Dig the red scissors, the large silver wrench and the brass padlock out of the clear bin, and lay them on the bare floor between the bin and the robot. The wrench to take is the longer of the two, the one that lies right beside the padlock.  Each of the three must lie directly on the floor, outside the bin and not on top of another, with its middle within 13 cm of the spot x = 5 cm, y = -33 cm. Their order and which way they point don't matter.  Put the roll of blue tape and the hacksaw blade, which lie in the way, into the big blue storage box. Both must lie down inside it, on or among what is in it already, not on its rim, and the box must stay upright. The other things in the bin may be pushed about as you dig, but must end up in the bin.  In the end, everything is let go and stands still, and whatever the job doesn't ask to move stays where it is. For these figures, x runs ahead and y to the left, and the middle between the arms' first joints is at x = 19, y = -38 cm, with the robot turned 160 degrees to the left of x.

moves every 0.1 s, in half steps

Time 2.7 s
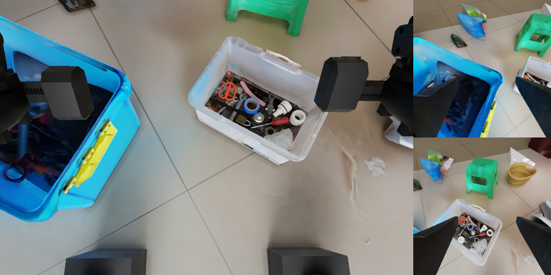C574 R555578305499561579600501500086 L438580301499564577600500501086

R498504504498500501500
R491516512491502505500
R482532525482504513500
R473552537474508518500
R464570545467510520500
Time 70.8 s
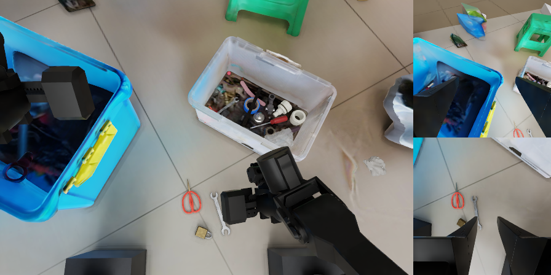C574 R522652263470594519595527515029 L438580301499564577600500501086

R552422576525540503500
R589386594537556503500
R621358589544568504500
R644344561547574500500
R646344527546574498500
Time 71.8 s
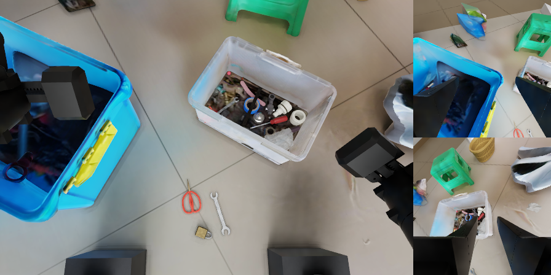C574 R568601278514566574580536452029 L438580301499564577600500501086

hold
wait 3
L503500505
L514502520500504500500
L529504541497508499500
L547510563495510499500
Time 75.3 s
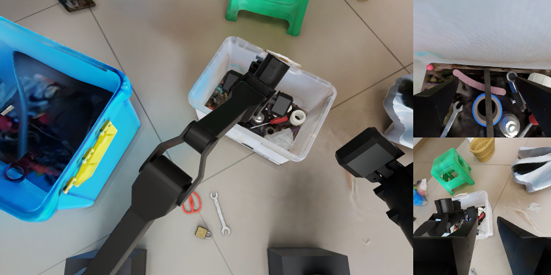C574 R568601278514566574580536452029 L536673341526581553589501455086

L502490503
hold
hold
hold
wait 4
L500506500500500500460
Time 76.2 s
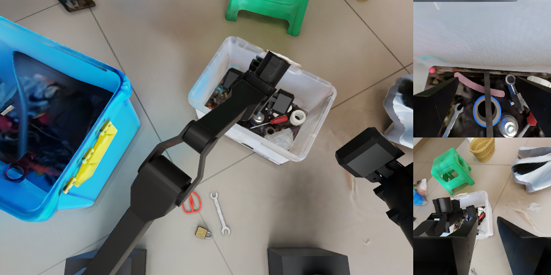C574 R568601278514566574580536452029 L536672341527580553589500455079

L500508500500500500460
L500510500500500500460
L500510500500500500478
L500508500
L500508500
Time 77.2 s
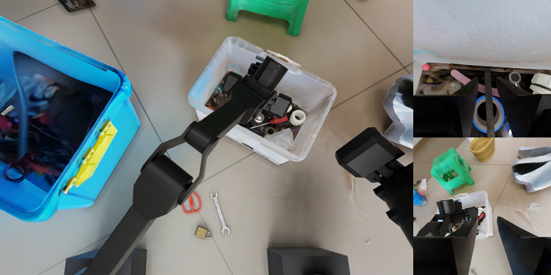C574 R568601278514566574580536452029 L536677341527580553589500455027

L501506502
L500506500
hold
hold
hold
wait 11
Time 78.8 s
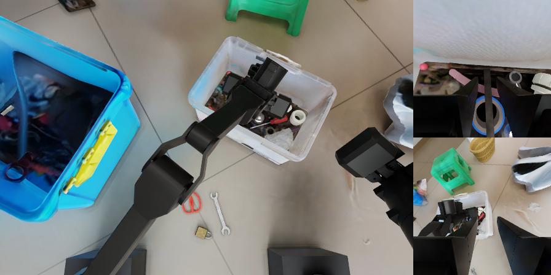C574 R568601278514566574580536452029 L537678341527580553589500455027

L500500500500500500473
L500500500500500500473
L500500500500500500487
L499502498500500500494
L500500500500500500494
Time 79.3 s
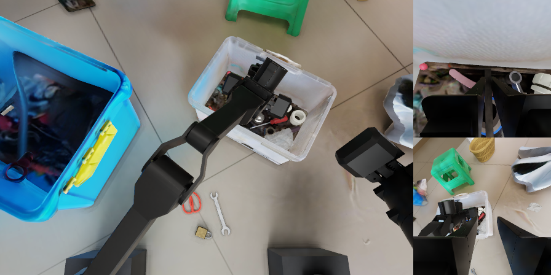C574 R568601278514566574580536452029 L537678341527580553589500455007

L500500500500500500494
L500486500
L497478499
L500470500
L500472500
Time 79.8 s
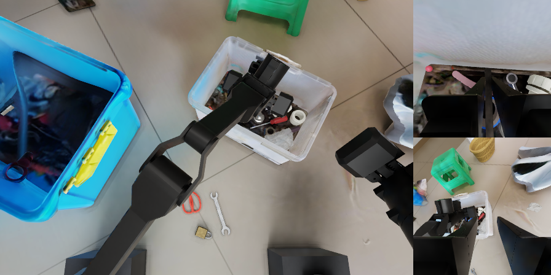C574 R568601278514566574580536452029 L536674341527580553589500455007

L502486499
L498494501
hold
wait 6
L495486503
L476456510500494500494
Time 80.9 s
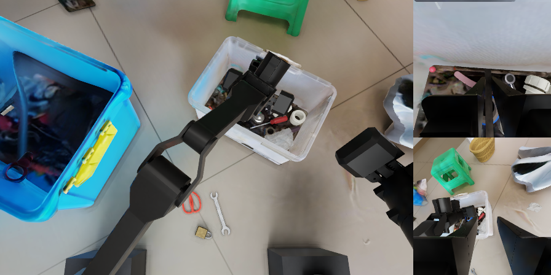C574 R568601278514566574580536452029 L536671341527580553589500455007

L453414512499488503494
L429380510498484504494
L409354503498480504494
L393342489498478504494
L380342474499478505494
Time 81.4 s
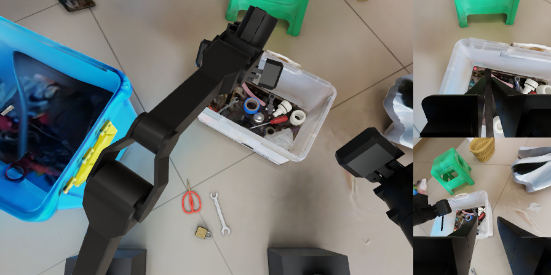C574 R568601278514566574580536452029 L518641342517582555595502467007

L378352459499478505494
L384368450498480504494
L399392448498482504494
L423424453498488504494
L454454469498492504494
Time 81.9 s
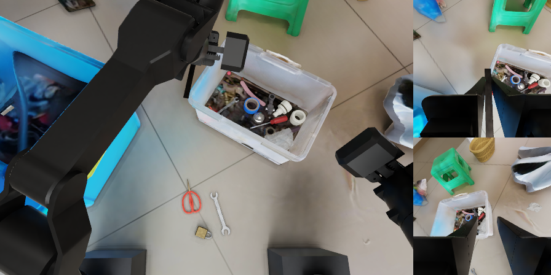C574 R568601278514566574580536452029 L492609332505583556598505483007

L479482489
L496498498
hold
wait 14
L488498503
L450496509501496497494
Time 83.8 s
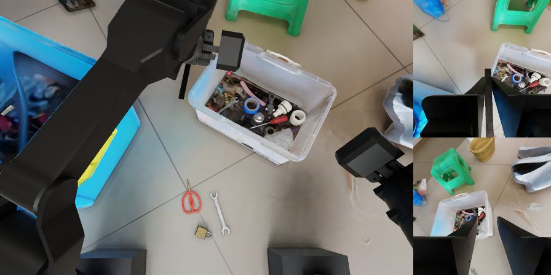C574 R568601278514566574580536452029 L488607331504583555599506485007

L399494514502492496494
L356494512505488497494
L324492503508486498494
L309496484511486498494
L309498465512486500494
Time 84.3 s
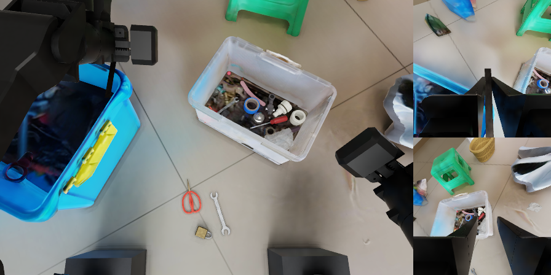C574 R568601278514566574580536452029 L448606331499580561600503496007

L321500451513486502494
L341502441511486503494
L371506440509488504494
L408504448509492504494
L447506466505496504494
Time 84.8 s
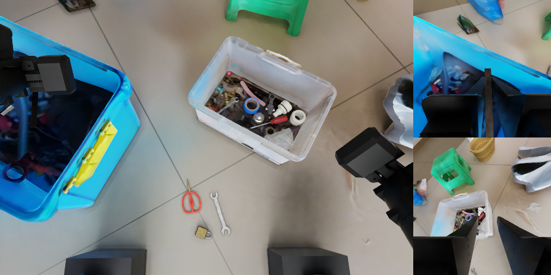C574 R568601278514566574580536452029 L416606317492574567600505507007

L480500486
L497500495
hold
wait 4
L496512505499498498494
L486542515498496497494
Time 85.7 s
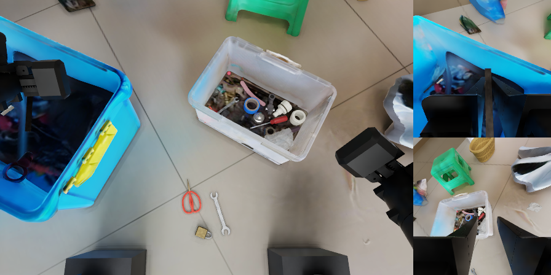C574 R568601278514566574580536452029 L414607317491573567600506507007

L471586522495492496494
L462622523492490495494
L457642514492488495494
L460652503492486495494
L465648488492486495494
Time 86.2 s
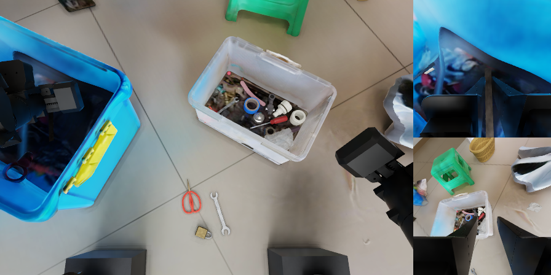C574 R568601278514566574580536452029 L405636320489577562599502516007

L473628479494488494494
L481600476495490496494
L490562483496494498494
L496524493
L499506498
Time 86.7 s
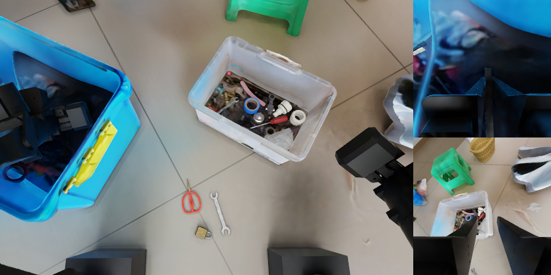C574 R568601278514566574580536452029 L402657315486580558597500523007

hold
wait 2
L498500501500500500522
L498500501500500500522
L500500500502500499519
hold
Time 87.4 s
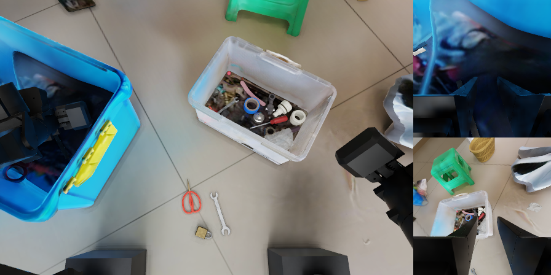C574 R568601278514566574580536452029 L401657315486580558597500523029

hold
hold
hold
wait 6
L501482506501502502500
L511434522507508503500
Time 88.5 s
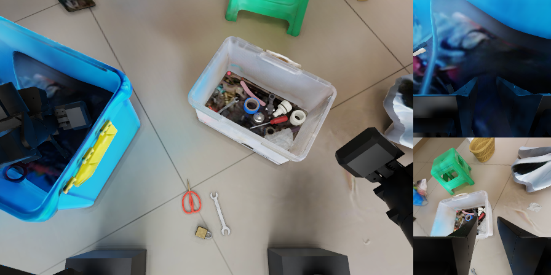C574 R568601278514566574580536452029 L402655316487580559598500522028

L524372539516516507500
L538320540522524510500
L555286525527528510500
L566280500528528511500
L568298478525526511500
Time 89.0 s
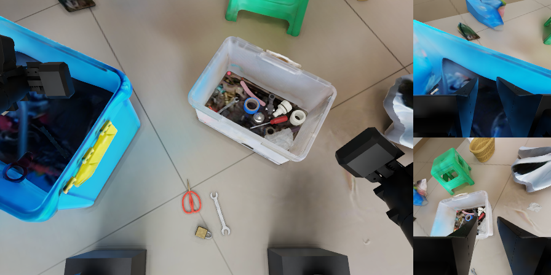C574 R568601278514566574580536452029 L413608322495565576600506502028

L558338465520522509500
L538398470513514506500
L514460485505504501500
L503492498
hold
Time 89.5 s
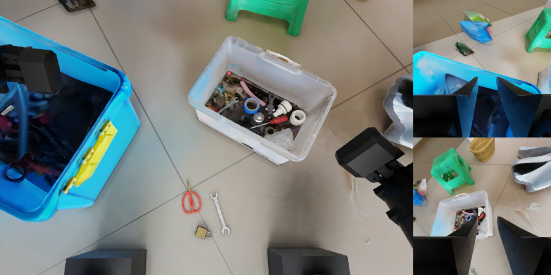C574 R568601278514566574580536452029 L420590318499559581599509494028

hold
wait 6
L508504505498502501500
L526510524496504498500
L554520547491508493500
L585532568488512491500
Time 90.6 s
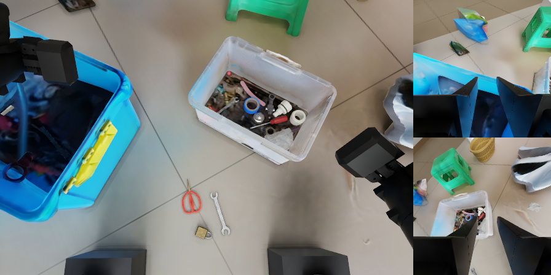C574 R568601278514566574580536452029 L427593325504562578599506490028

L614548581483514491500
L647562587479516492500
L674578580478516494500
L701592566479518496500
L719606543477518497500
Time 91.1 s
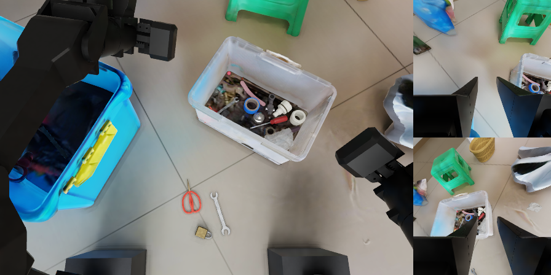C574 R568601278514566574580536452029 L470613343518575564597498475028

L726614519478518502500
L722618493480518505500
L706616470484516505500
L680606455487512505500
L647592449490510506500
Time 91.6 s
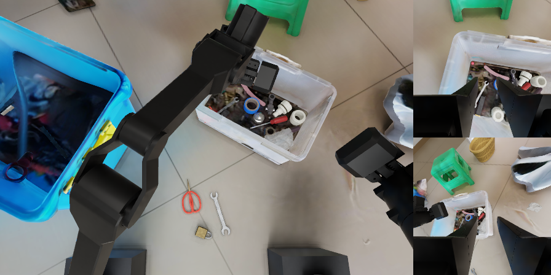C574 R568601278514566574580536452029 L520643337522585548593497462028

L608568454494508506500
L562540472497506502500
L524516490
hold
L497498502
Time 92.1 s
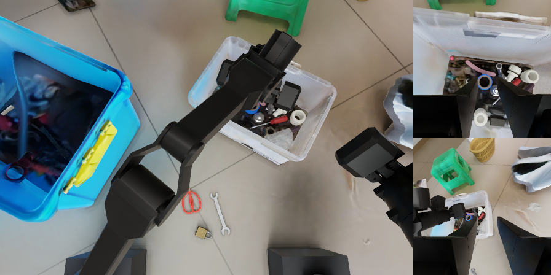C574 R568601278514566574580536452029 L531651332522586545591498459028

hold
hold
hold
L504528502498500501500
L508592505494500506500
L508642502491500508500
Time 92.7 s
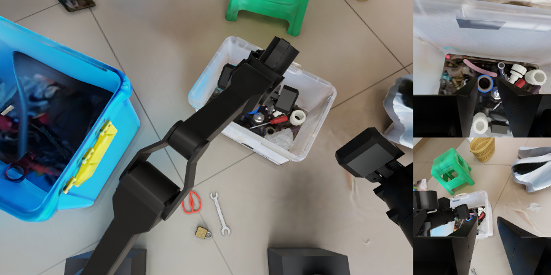C574 R568601278514566574580536452029 L532661333520588543591499459028

L502628499491500508500
L501562497
L502510503
L503494505
L499496503
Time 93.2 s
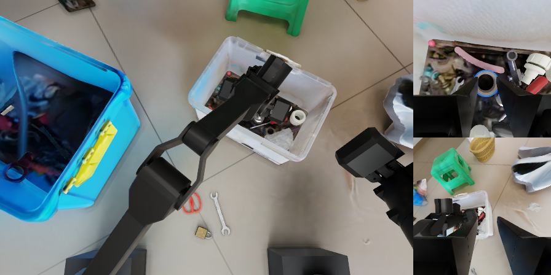C574 R568601278514566574580536452029 L532674332518590541591500459028

hold
hold
hold
hold
L501498502502500499535
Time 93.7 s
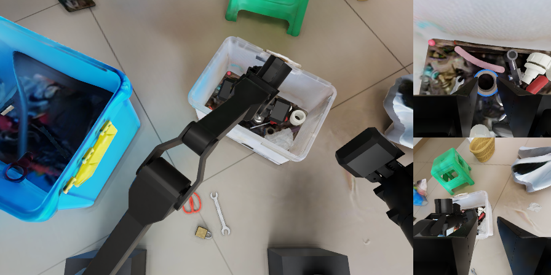C574 R568601278514566574580536452029 L532674332518590541591500459034

L501498502502500499535
L499502498500500500521
hold
hold
hold
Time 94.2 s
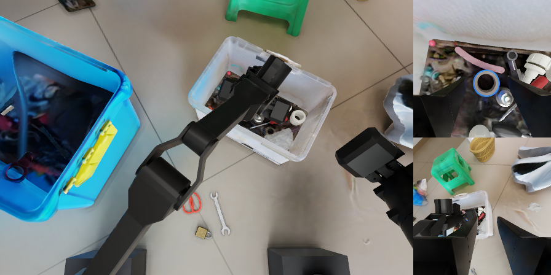C574 R568601278514566574580536452029 L532674332518589541591500459062

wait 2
L498504501
L500508500
L500510500
L498510501
L498510501
L498512501
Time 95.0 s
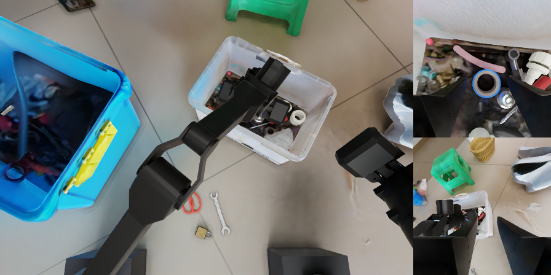C574 R568601278514566574580536452029 L532676332518589541591500459062

L500510500
L500510500
L501508502
L500512500
L500510500
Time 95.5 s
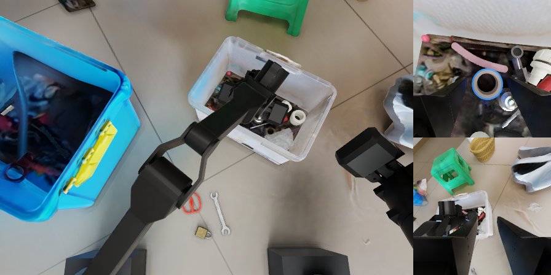C574 R568601278514566574580536452029 L532678332518589541591500459062

L500508500
hold
hold
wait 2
L500502500500500500495
L499504498498500501495
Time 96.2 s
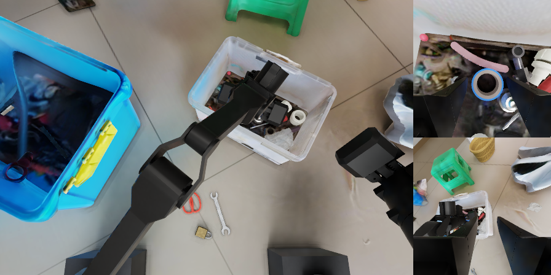C574 R568601278514566574580536452029 L532679332518589541591500459056

L500502500500500500492
L501498502500500500492
L501498502500500500492
L501498502502500499492
L499502498500498500492
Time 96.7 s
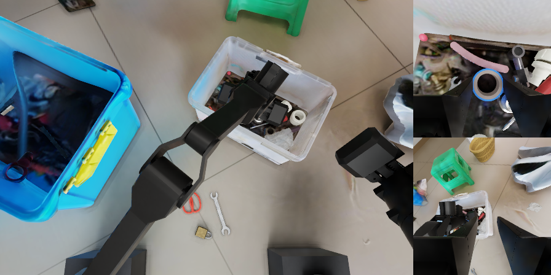C574 R568601278514566574580536452029 L532679332518589541591500459041

L498498501500500500492
L502498499500500500492
L500502500500500500495
L501500502500500500492
L500500500500500500495
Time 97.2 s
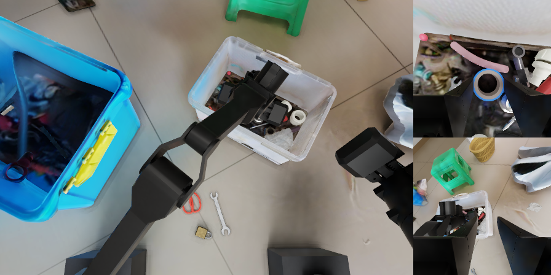C574 R568601278514566574580536452029 L532679332518589541591500459039

L500498500500500500495
L498488501500500500495
L501478497500500500506
L500470500
L498470501
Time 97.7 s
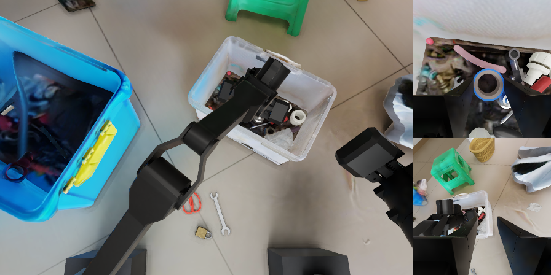C574 R568601278514566574580536452029 L532675332518589541591500459039

L500484500
hold
hold
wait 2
L493484504
L476442510
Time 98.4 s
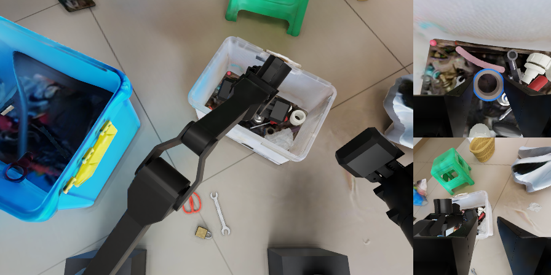C574 R568601278514566574580536452029 L531672332518590541591500460039

L453382514
L427334514
L405310501500498500500
L393304480
L388316465
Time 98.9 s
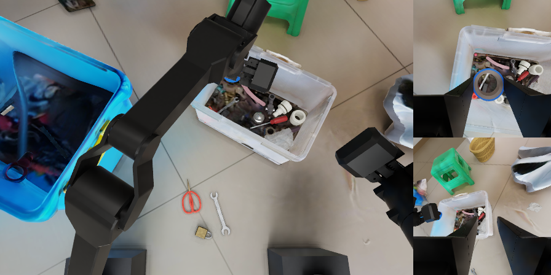C574 R568601278514566574580536452029 L510629333518589541592500461039

L397340452
L416378453
L449428465
L480472486
L496496498
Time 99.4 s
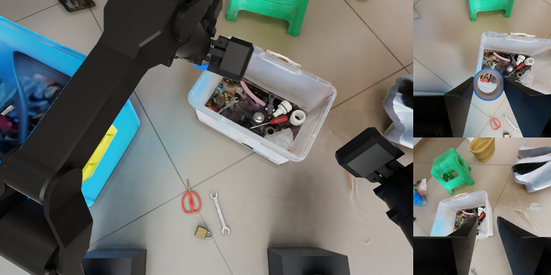C574 R568601278514566574580536452029 L496606326518589542592500461039

hold
hold
hold
L484496500499498503500
L434490507500496504500
L371484507500492504500
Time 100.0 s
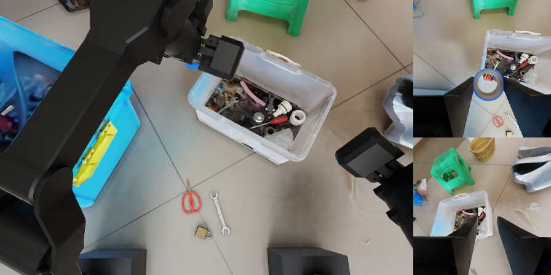C574 R568601278514566574580536452029 L488606326516590541593501462039

L320480496500488504500
L297482477499486505500
L296482455499486505500
L310484439501488506500
L341492430500490504500
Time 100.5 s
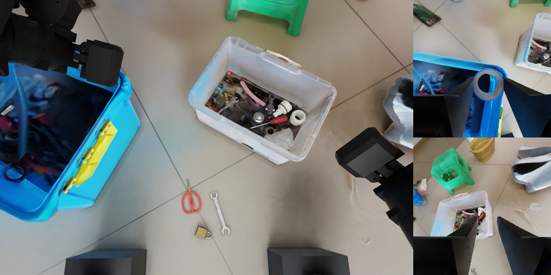C574 R568601278514566574580536452029 L439600317507590543596505473040

L385496436502490503500
L432498457501494502500
L476500479
L495500496
hold
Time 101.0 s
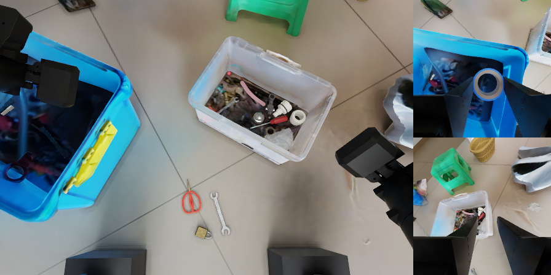C574 R568601278514566574580536452029 L427600310505590543597506476040

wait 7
L483524506497498502500
L437592512484494505500
L384676504469490507500
L350734475461490505500
L356742435460490499500
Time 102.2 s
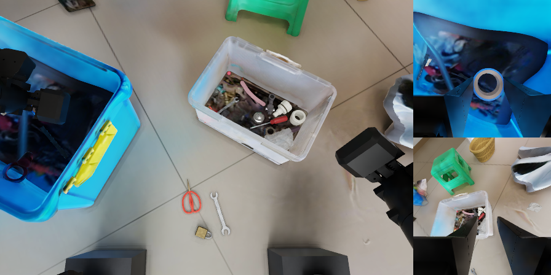C574 R568601278514566574580536452029 L404635307501597524598504481040

L388708413465492496500
L437634430477496497500
L477554469490498499500
L498510497
hold
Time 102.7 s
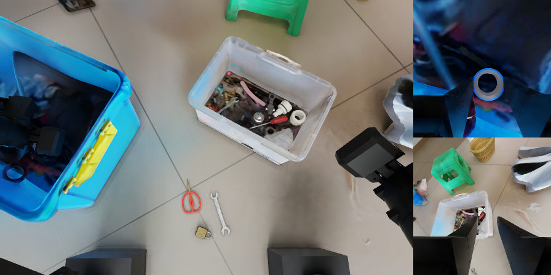C574 R568601278514566574580536452029 L393658296502599511599500483040

hold
hold
hold
L499502498500500500522
L500502500500500500522
L499500498500500500514
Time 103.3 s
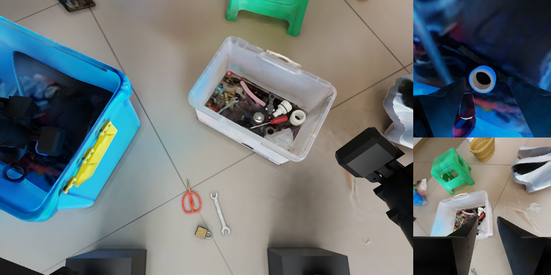C574 R568601278514566574580536452029 L393658296502599511599500483063

hold
hold
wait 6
L499492503
L497466507
L495434510
